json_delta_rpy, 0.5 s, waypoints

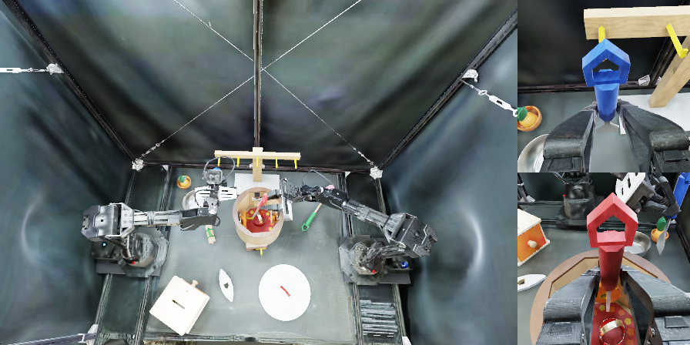R 149 -30 268, -10 95 -29, 99 11 1, 17. L 256 144 250, 87 0 -49, 0 -100 0, 17. Camera -204 -17 1252, 44 0 -90, 3 -100 1

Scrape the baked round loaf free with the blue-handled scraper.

{"right": {"position": {"x": -3.4, "y": 6.4, "z": 0.0}, "rotation": {"roll": -0.5, "pitch": 0.4, "yaw": 0.1}, "grip": 0.00}, "left": {"position": {"x": -6.8, "y": -9.4, "z": 6.4}, "rotation": {"roll": -1.5, "pitch": -2.2, "yaw": -3.0}, "grip": 0.00}}
